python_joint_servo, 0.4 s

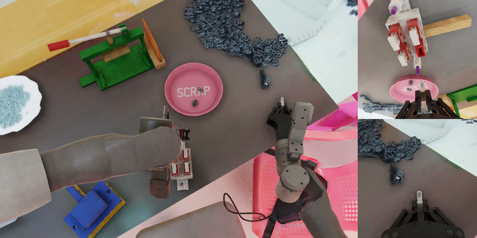R joints -32 25 -2 -113 36 8 -38, 388 -391 16, 83 -40 -39, -44 -90 -1, 8. L joints -110 9 117 -102 16 -17 -52, 388 -72 121, 29 -17 -94, 45 89 -2, 8. Camera 168 -52 855, 32 -5 -95, -32 -95 -6
right.servo_j([-0.566, 0.433, -0.037, -1.978, 0.620, 0.136, -0.658])
right.gripper.move(0.008)
left.servo_j([-1.923, 0.156, 2.041, -1.773, 0.284, -0.299, -0.910])
left.gripper.move(0.008)

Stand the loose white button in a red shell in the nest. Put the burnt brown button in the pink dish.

right.gripper.move(0.000)
left.servo_j([-1.828, 0.125, 2.029, -1.547, 0.537, -0.508, -0.726])
left.gripper.move(0.000)
